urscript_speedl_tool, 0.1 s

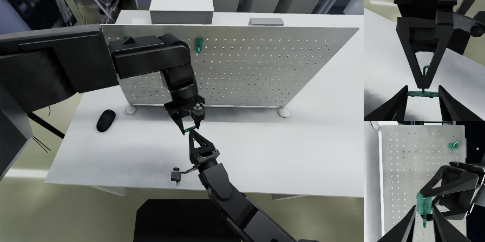R 31 442 208, -39 -6 92, 2 -100 -5, 23. L 23 435 227, 22 85 -47, -91 0 -41, 44. Base. Camera 622, 0 86 50, 100 0 0

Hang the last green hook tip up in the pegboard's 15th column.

speedl(in_tool([-0.001, -0.005, 0.014, 0.00, 0.00, 0.00]), a=5) # right
rq_move(197) # right
speedl(in_tool([0.000, 0.000, 0.000, 0.00, 0.00, 0.00]), a=5) # left
rq_move(168) # left
set_base([0.000, 0.000, 0.00])
